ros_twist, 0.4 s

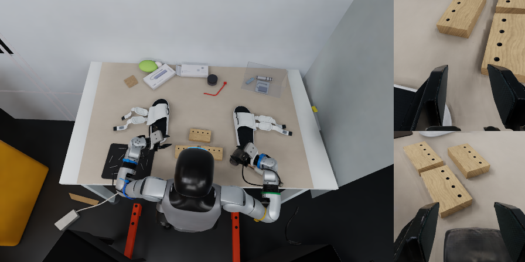R 246 -174 99, 44 80 -40, 88 -47 3, 54. L 285 153 67, 42 -78 -46, -90 -39 -17, 38. Camera -175 -16 1037, 48 3 -88, 10 -99 2

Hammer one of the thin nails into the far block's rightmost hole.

right_twist: {linear: {x: -0.040, y: -0.138, z: -0.028}, angular: {x: -1.00, y: 0.55, z: 0.02}}
right_gripper: {position: 0.053}
left_twist: {linear: {x: -0.073, y: 0.155, z: 0.025}, angular: {x: 1.06, y: -0.42, z: -0.75}}
left_gripper: {position: 0.017}
